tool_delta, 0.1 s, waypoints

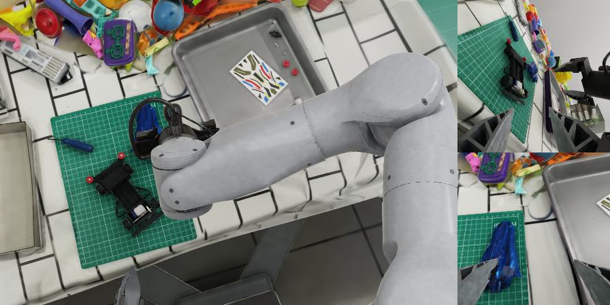R -93 1019 284, -10 84 53, 99 1 17, 78. L -161 1021 27, 5 28 96, 39 -89 24, 37. Camera 1105, 0 97 23, 100 0 0

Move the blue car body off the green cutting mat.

R498484502500500500500 L492496496502499502499
